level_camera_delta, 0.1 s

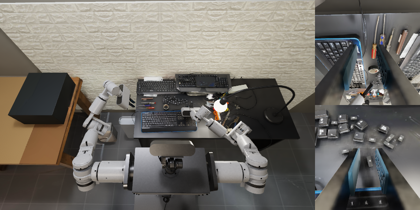R 247 1256 684, 1 72 69, 100 0 -1, 19. L -210 1145 653, 38 92 6, 2 -8 100, 26. Camera 1283, -2 87 49, 100 2 0

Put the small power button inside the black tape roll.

R501509502500500499499 L500500500500500500499
